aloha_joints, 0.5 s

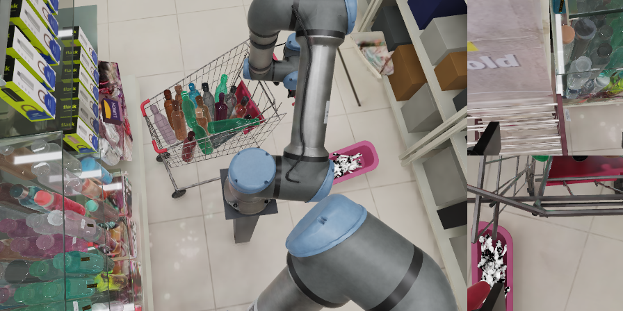R joints -192 -148 -110 -13 91 -121, -248 -749 -243, 1 1 -100, 30 -95 0, 87. L joints -46 -53 -110 -85 71 41, 371 303 436, 48 0 -88, -3 -100 -2, 88. Camera 78 -1 1015, -5 -35 -94, -99 13 0
[-0.801, -0.922, -1.924, -1.484, 1.237, 0.721, 1.00, -3.358, -2.578, -1.922, -0.223, 1.580, -2.108, 1.00]

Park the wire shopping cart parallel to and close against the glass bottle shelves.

[-0.801, -0.922, -1.924, -1.484, 1.237, 0.721, 1.00, -3.389, -2.599, -1.825, -0.299, 1.575, -2.186, 1.00]
